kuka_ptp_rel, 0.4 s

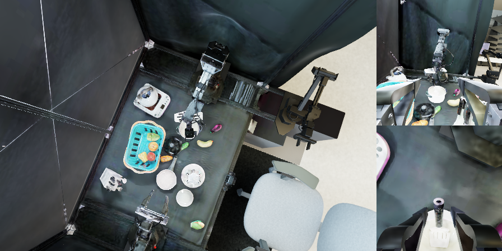R joints -5 -12 43 -4 66 -26, 31 -249 76, 6 -15 -99, -91 -41 0, 37. L joints 1 -57 68 -4 -15 -3, 8 178 305, 2 -100 6, -99 -2 11, 61. Camera -52 -38 1478, 5 -11 -99, -93 -36 0

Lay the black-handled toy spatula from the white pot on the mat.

R: PTP_REL {A1 -0.04, A2 0.08, A3 -0.10, A4 0.00, A5 0.04, A6 -0.27}
R: GRIP(0.0)
